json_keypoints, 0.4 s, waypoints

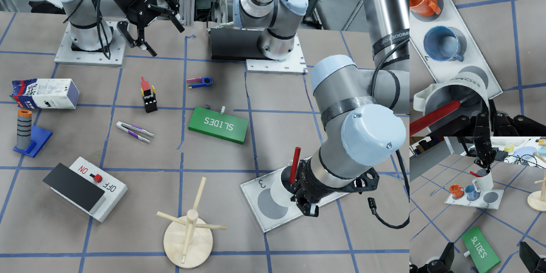R 363 -39 328, 43 66 -62, 67 -69 -27, 88. L 689 270 171, -1 2 -100, 99 -12 -1, 4. Camera 881 -1 772, -51 8 -86, 2 100 8
{"right": {"points": [311.4, -118.2, 401.8, 326.6, -2.0, 342.0, 399.1, -76.6, 313.0]}, "left": {"points": [690.3, 267.8, 291.4, 701.0, 268.5, 171.3, 676.9, 271.4, 171.6]}}

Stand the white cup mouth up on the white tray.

{"right": {"points": [311.4, -118.3, 401.7, 326.6, -2.1, 341.9, 399.2, -76.7, 312.9]}, "left": {"points": [694.4, 262.5, 288.7, 702.7, 263.4, 168.6, 682.8, 265.9, 168.9]}}
